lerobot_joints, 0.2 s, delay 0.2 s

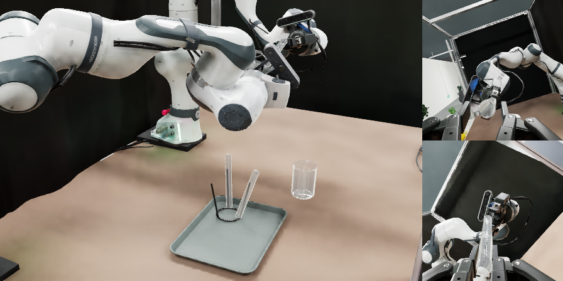R joints 3 38 47 -86 89 127 -72, 513 122 488, -17 98 12, 57 20 -80, 21. L joints -28 -1 28 -126 -95 85 142, 510 254 515, -1 -99 14, -95 -3 -31, 46. Camera 954 -1038 767, -43 82 -38, 88 47 0
{"right_j1.pos": 3.0, "right_j2.pos": 37.5, "right_j3.pos": 46.6, "right_j4.pos": -86.1, "right_j5.pos": 89.2, "right_j6.pos": 126.9, "right_j7.pos": -71.9, "right_grip.pos": 23, "left_j1.pos": -27.9, "left_j2.pos": -1.2, "left_j3.pos": 28.0, "left_j4.pos": -125.6, "left_j5.pos": -95.2, "left_j6.pos": 84.8, "left_j7.pos": 142.4, "left_grip.pos": 52}

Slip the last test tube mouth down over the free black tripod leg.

{"right_j1.pos": 2.1, "right_j2.pos": 29.4, "right_j3.pos": 45.0, "right_j4.pos": -93.2, "right_j5.pos": 84.8, "right_j6.pos": 130.7, "right_j7.pos": -65.4, "right_grip.pos": 0, "left_j1.pos": -23.8, "left_j2.pos": -2.8, "left_j3.pos": 30.8, "left_j4.pos": -124.4, "left_j5.pos": -82.3, "left_j6.pos": 86.1, "left_j7.pos": 139.6, "left_grip.pos": 46}
